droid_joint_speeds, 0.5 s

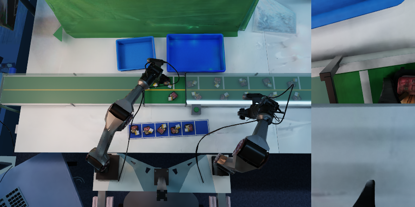R joints -31 90 -57 2 62 -33, 236 -435 95, -2 0 -100, 2 -100 0, 67. L joints -34 136 -118 5 67 -26, 444 33 44, 17 -2 -99, -15 -99 -1, 36. Camera 13 2 1231, 24 3 -97, 2 -100 -2

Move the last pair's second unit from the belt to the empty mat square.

[0.00, 0.00, 0.00, 0.00, 0.00, 0.00, 0.32, 0.00, -0.20, 0.06, 0.00, 0.00, 0.00, 0.91]
